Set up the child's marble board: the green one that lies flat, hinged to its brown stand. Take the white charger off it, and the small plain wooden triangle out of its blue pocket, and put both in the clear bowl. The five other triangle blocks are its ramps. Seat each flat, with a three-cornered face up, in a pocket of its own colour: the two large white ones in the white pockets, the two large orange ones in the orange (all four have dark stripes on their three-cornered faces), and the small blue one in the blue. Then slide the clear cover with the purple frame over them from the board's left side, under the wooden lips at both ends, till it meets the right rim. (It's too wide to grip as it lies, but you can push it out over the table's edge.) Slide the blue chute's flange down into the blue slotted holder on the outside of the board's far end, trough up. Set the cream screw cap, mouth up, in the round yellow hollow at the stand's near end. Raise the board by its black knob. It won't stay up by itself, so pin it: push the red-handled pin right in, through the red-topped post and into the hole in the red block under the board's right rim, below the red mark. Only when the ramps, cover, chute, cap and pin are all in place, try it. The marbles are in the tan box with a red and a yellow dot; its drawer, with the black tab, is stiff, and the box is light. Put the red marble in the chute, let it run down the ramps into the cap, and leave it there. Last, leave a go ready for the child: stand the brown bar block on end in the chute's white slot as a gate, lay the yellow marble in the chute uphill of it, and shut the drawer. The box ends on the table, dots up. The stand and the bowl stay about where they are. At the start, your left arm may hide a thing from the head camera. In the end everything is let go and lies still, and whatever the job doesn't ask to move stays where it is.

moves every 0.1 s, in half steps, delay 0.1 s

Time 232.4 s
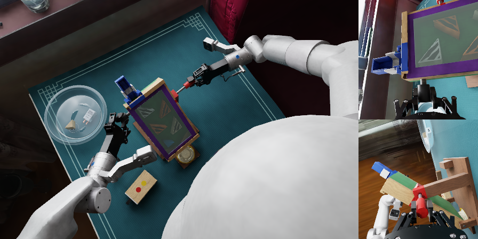C574 R506700340409507458517596479019e595638321 L455688307518541590536582456021e406611197

R495498496
R495498496
R492498494
R490498493
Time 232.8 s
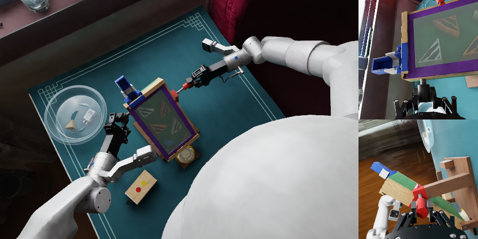C574 R505700338409507458517596479019e595638321 L455688307518541590536582456021e406611197

R492498494
R492498494
R490498493
R492498494
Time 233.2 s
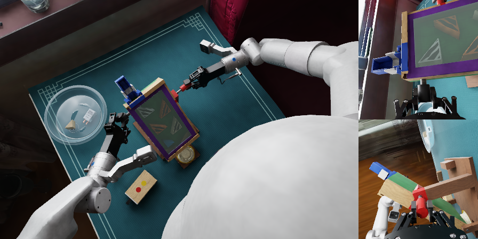C574 R503700337409507458517596479019e596638321 L455687307518541590536582456021e406611197

R492498494
R491500491
R493498492
R494498495
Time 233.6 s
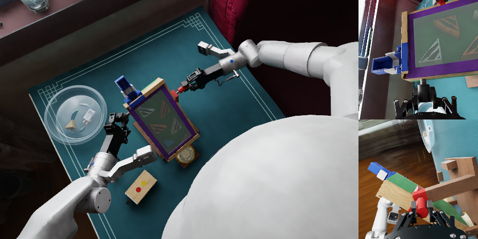C574 R501700335409507458517596479019e596638321 L455687307518541590536582456021e406611197

R492498494e495492506
R492498494e495492506
R490498493
R488498492
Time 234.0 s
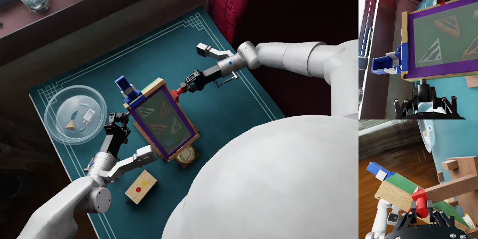C574 R500701334409507459517596479019e595637321 L455687307518541590536582456021e406611197

R490498493
R495498496
R495498496
R495498496
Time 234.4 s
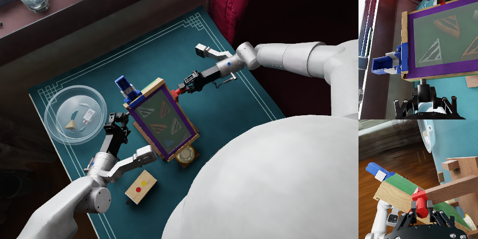C574 R499701334409507459517596479019e595637321 L455687307518541590536582456021e406611197

R495498496
R495498496
R495498496
R495498496
R495498496
R497498496500498500517 L500500500501500498516
R497498496500498500517 L501500498501500498516
R496498498500498500512 L499504497500500500511
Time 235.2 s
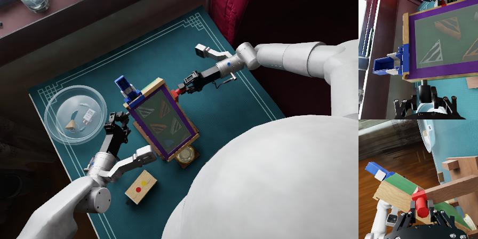C574 R499701333409507458517596479026e595637321 L455686307518539590537582457029e406611197

L498510495
L496512494
L496512494
L496512494
L496512494
L496512494
R520498510 L493502474
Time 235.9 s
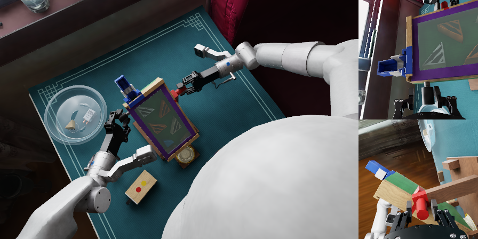C574 R498700333410507458517596479034e595637321 L455686308518539590537583457036e406611196

R540496519 L489492454
R548482501509496500537 L492490454495498496494
R545466475517488502537 L493496459495498493494
R528456456521484503525 L497498465496500494500
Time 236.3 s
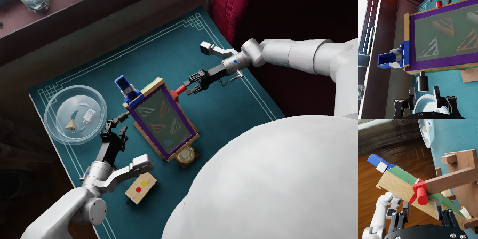C574 R505698332411509455518597484054e599634321 L453685300518540590538581456032e407609188

R509454449521484503508 L495500469496500494500
R502456445519484503500 L496500471496498494500
R500458446522482504500 L497504470493498492500
R499460444524480505500 L501510467492500489500
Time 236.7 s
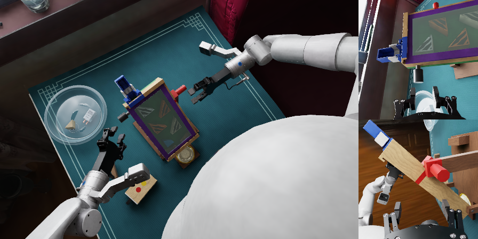C574 R508690321418515445518598500070e608626320 L453685293520542588542578453030e409607181

R497470461518486504500 L498508477495500491500
R493476459520484505500 L497512474494498490500
R491480446525478503500 L495518464490498488500
R485478444529476505500 L495522460489498486500
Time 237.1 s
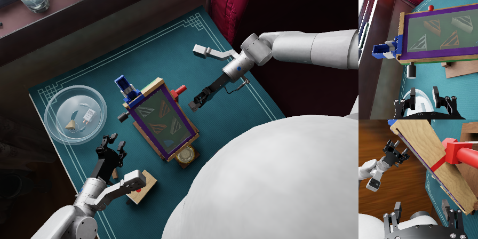C574 R507685310425523437514597518070e611622320 L453686288523544587547573450030e412606176

R483484447529476505500 L495524460489498486500
R483490449529476505500 L495526460489498486500
R480492450529476505500 L495526460489498486500
R479494452528474507500 L496526458489500486500
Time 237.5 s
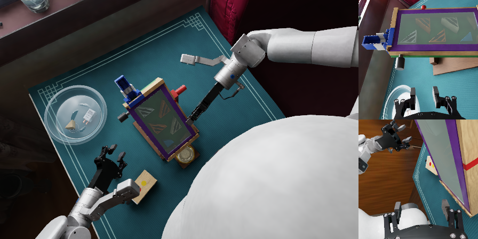C574 R504684299437535431507591540070e611620321 L452690281528547584555564446030e414604170

R476498453528474507500 L496528458490500484500
R476500453529476505500e478510509 L495528460489498486500
R476500453529474505500e475512510 L496530458489498486500
R477504451526474506500 L498528459489498486500
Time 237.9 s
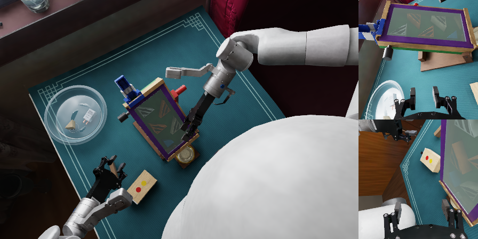C574 R500685290448549430495580560070e606620323 L451694273533549581561554442030e416604167

R477506451527474504500 L496530458489498486500
R476506453529474505500 L498528459489498486500
R475506452528474507500 L497530456489498486500
R476508453527474504500 L498530459489500486500
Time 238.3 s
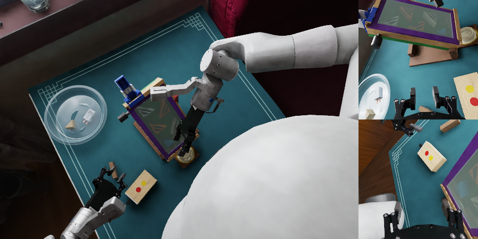C574 R496687281459562433481566573070e599622326 L451699265537551578567543440030e417603166

R475510455527474504500 L496532458489500486500
R475512456529472505500 L498530459489500486500
R475514455527472504500 L499532457487498485500
R473516456527474504500 L501530458489498486500
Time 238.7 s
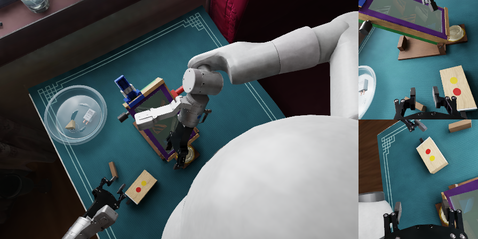C574 R491691273470575441465549580070e587623330 L450705257542552574571532437030e416604167

R474522458527474504500 L501532458489500486500
R472526462527472504500e409482509 L501534458490500484500
R470532465530472503500e402476505 L499534457489500486500
R465538476531474504500 L500536455489500486500
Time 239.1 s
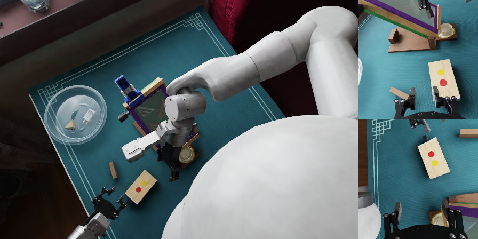C574 R485696265478585453449531580070e570623331 L449710250547551572574520436030e414605170

R463546475527474504500 L501536458489500486500
R464554482525476503500 L501536461488500488500e496522513
R467554490523478502500e414482480 L501532465492500489500e499522506
R472546493517484502500e427478480 L502528468494500490500
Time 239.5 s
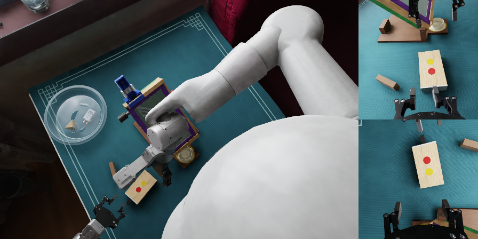C574 R478707262482593468435514575070e552622328 L449716243552551569576509436030e412608174

R476534499514486503500 L504524473493500492500
R480528499513490502500 L502516483494500495500
R486524497509492500500 L503514484495500496500
R488520497506494501500 L502512487
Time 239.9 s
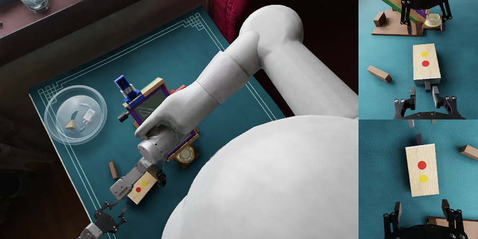C574 R474714262484596476428505570070e541619325 L449720239554551567576503435030e412611176

R491516496504494500500 L502510487497500496500
R494514495504496502500 L501508489
R493514496504496502500 L503510490497500496500
R495514496503496499500 L503508490
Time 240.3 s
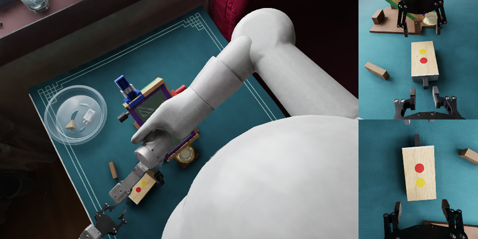C574 R472717262484596479426502567070e538620323 L449722238555550567576502436030e411612177

R494514495504496500500 L503508488497500496500
R495510496 L503506490
R500504496 L504504493
L503504495
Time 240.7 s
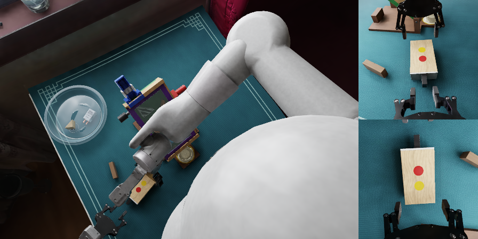C574 R470719262484597482424500565070e535620321 L449723237556550566577500436030e411613178

L503504495
hold
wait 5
R496516494 L510508512
R494532490 L518516522
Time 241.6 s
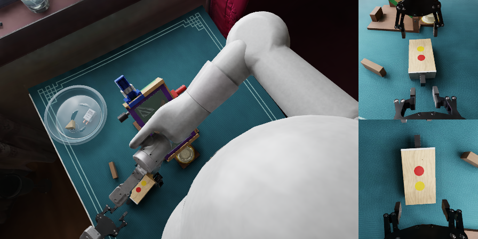C574 R470720261484597481424500566070e535621321 L449723236556550566577499436030e411614179

R495540487 L524518528
R495542488 L526520528
R497532492 L521514521
R501520494 L514508513
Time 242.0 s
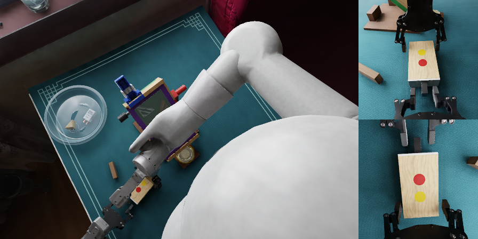C574 R469727260484597481424500566070e533625318 L453727241556550566577499436030e410618182

R500510496e506518496 L505504507
R501504498e507514499 L503500504
R501500498498500499478 L499500502500500500470e504502491
R500500500498498499478 L499500502500500500470
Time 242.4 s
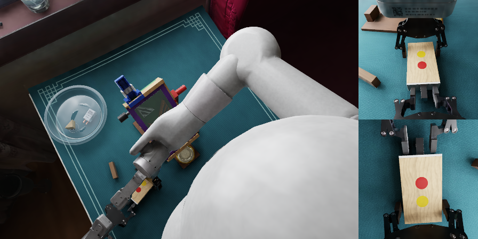C574 R469729259484597481424500565067e533627317 L455728243556550566577499436024e410619183

R499500502500500500486 L498500499500500500483
R499500502502500501491 L498500499499500502491
R499500502500500500491 L498500499499500502491
R499500502500500500491 L498500499500500500491
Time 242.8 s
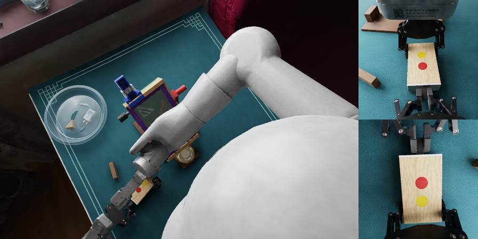C574 R469729259484597481424500565058e533627317 L455728243556550566577499436010e411619182

L488500488
L477500475
L471500468
L469502467
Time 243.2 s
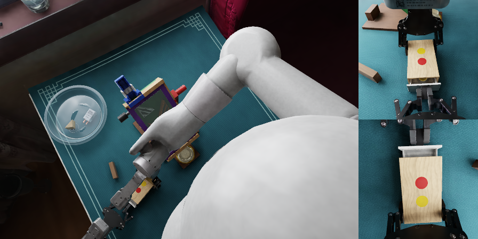C574 R469729259484597481424500565058e533627317 L452728240556550566576499435010e411619182

Re508510502 L472502471
Re509512500 L477502475
L482502478
L487502485
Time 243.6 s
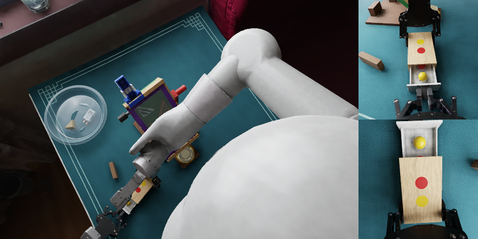C574 R469729259484597481424500565058e534629317 L447728234556549566576499436010e411618181

L488502488
L488502488
L487500485
L487500485
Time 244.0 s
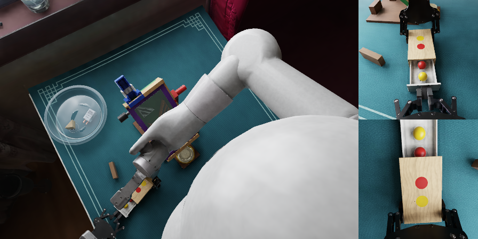C574 R469729259484597481424500565058e534629317 L446728232556549566576499436010e411618181

L487502485
L490502488
L495502493
Re506508501 L497502496e505500489
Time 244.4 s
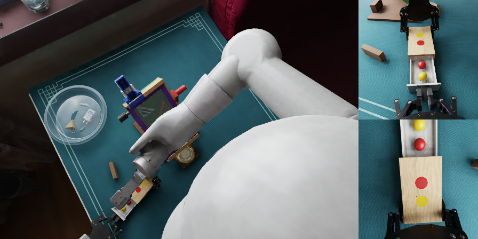C574 R469729259484597481424500565058e534629317 L444728230556550566577499436010e411618180

Re506508501 L497502496e505500489
L497502496
L497500496
L497500496
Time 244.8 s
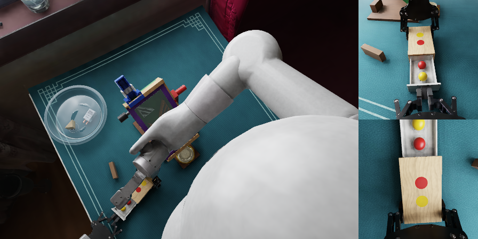C574 R469729259484597481424500565058e535630317 L444728230556550566577499436010e412618179

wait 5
R500498500500500500514 L498502499500500500520
R500498500500500500514 L498500499500500500520
R500498500500500500510 L501500503500500500516
L503498504
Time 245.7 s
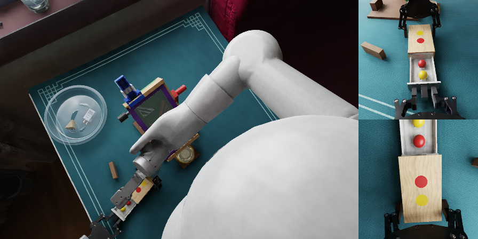C574 R469729259484597481424500565069e535630317 L443728229556550566577499436027e412618179

L503496504
R497498496 L500498504
R497498496 L502498505
L502498505
L502498505
R498486499 L498486499
R500474500 L494476495
R500468504 L489474495
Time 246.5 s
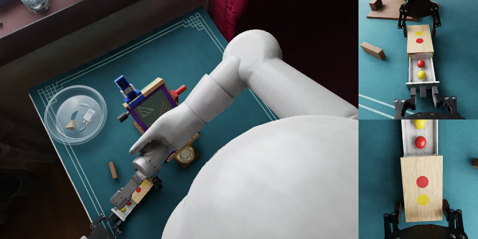C574 R469728259485597481424501565070e535629318 L443727228556551566577498436029e412617178

R501468507 L493476496
R510454516 L496476500499500502494
R518440522499504502500 L496476503497500505494
R517444524 L497478505497500505500
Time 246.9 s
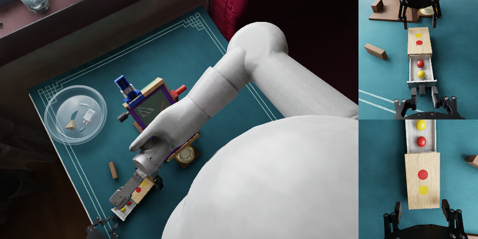C574 R471719260485597481424501565070e538626321 L442723227555552565577498436026e413612175

R528454529501506503500 L501482507496500505500
R539454535501508503500 L502484510495500506500
R544454537499508502500e554452535 L504482511494500508500
R526470528501506503500e527450522 L502486510
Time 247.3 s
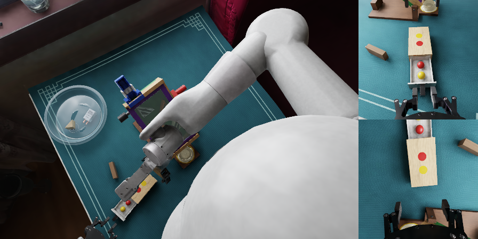C574 R478709265483597480427501569070e547621327 L442720227553558562577499436023e414606170

R528476538503506504500 L505492513496500505500
R544472537501508503500 L510498516491500509500
R553470546501510503500 L513494520490502511500
R532480529499506502500e540456513 L507492517495500506500
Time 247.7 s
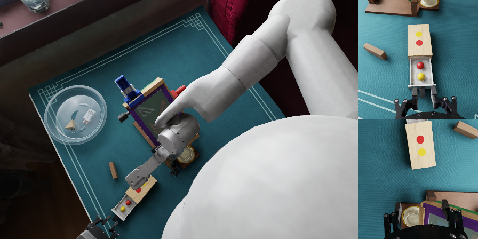C574 R486704271480596482431499572070e557613331 L443720228549565557577499436023e416602167

R533484532499508502500e541450511 L509492518496500505500
R546478543503508504500 L512498517491500509500
R556476550501512503500 L514496522491502509500
R535484533501508503500 L507494517496500505500
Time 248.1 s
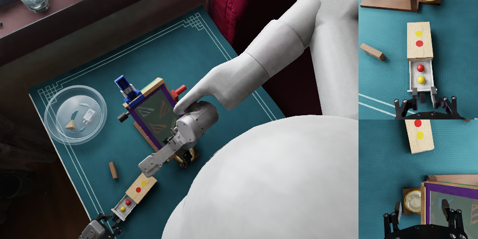C574 R495700278477596482435499576070e568606334 L445720231545572553577498436023e417600165

R535486533501508503500 L508494515495500506500
R549484537499510502500e572460495 L510498516490500511500
R557482548499512502500e586456489 L514494522493502510500
R534486535501508503500 L510494516497502505500
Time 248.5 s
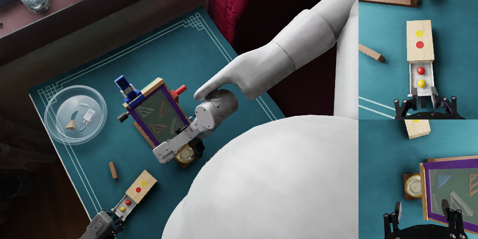C574 R504697284475595483440499580070e582600333 L447720233541578547577499436023e418598164

R535492533501508503500 L508496515495500506500
R550494538500508504500 L509498518490500511500
R554492544498512504500 L514494522491502509500
R536492531499510502500 L512494517496502505500
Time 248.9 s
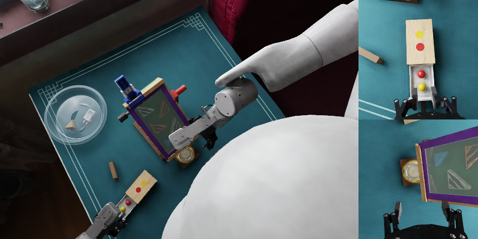C574 R513695292472595484444498583070e597596330 L448720235536584541577499436023e418598164

R527502527501508503500 L510496516496500503500
R529508523499506502500 L507498512496500505500
R528510520500506500500 L508496515497502505500
R520508519502506501500e539522479 L507496512498502504500
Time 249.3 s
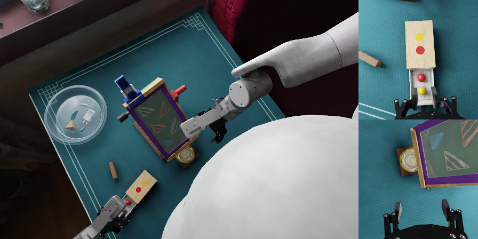C574 R519696297471594485448497586070e607596325 L450720236533587537577499436023e418599165

R518506513e537524478 L505496512499500502500
R516508503 L504496511499500502500
R513506506497504501500 L505496509499500502500
R512506508 L505496509499500502500
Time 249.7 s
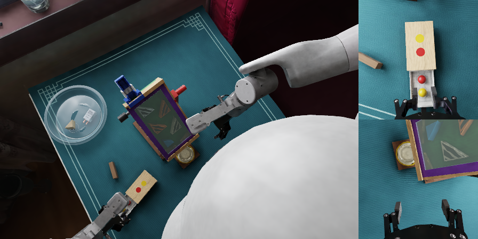C574 R523697299470594486450497587070e613599321 L450720237531588535577499436023e417600165

R513506509 L505496509
R511504510e523512485 L505496512499502502500
R507502508e518514486 L503498508
R504504500 L505496509
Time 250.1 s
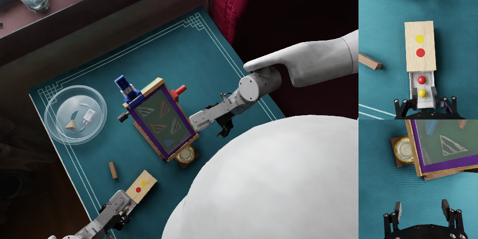C574 R525698301469594486451497587070e616600319 L451720238529589534577499436023e417600166

L502498505
L502498505
L502498505
L502498505
L500498504
L501498503
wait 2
L505512509
L509526513
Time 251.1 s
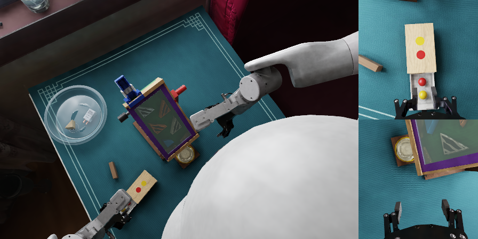C574 R525698301469594486451497587070e617601319 L451720239530589534576499435023e417601167

L510530507
L510526503
L508522502
L508522502
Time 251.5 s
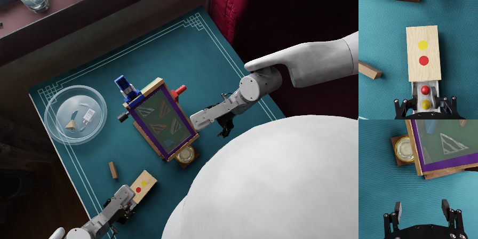C574 R525698301469594486451497587070e617601319 L453725242529589535576500435023e414605171

L508520502
L506516501
L504510497
L503506495
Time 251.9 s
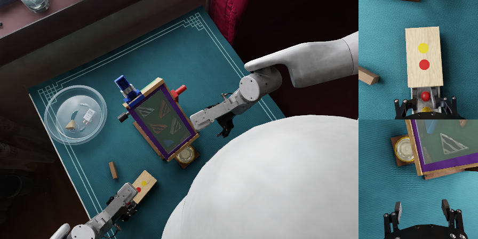C574 R525698301469594486451497587070e617601319 L454728243530589535576500435023e413608173

L503504495500498500486
L502502496500498500486
L503502495500500500492
L503502495498500499493
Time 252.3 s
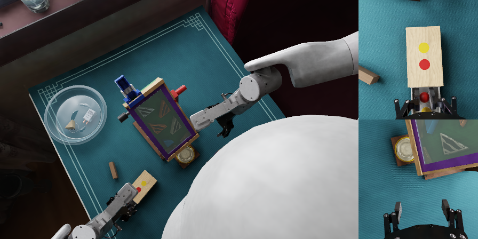C574 R525698301469594486451497587070e617601319 L454728243529589535577500436016e413608174

L503502495498500499493
L502500496500500500494
L501480498
L502462496
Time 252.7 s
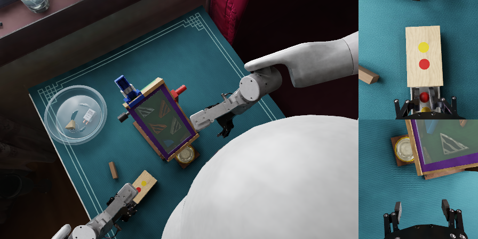C574 R525698301469594486451497587070e617601319 L454728242529589535577500436016e413607173

L499446502
L498440504
L498464504
L496490503
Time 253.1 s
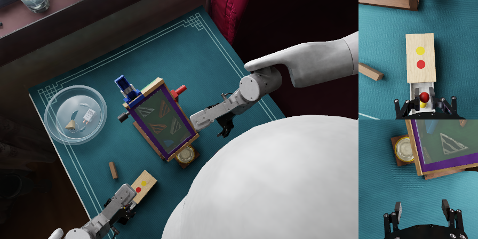C574 R525698301469594486451497587070e617601319 L454718242529589535577500436016e416602167

hold
hold
L502484523500514509490
L502468546500528518490
L509458564503532517490
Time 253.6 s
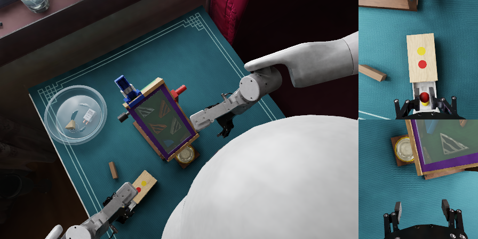C574 R525698301469594486451497587070e617601319 L454716244527591532572503431016e416602168

L508458562502530519490
L508458562504530520490
L509460563503532517490
L508460562502532519490
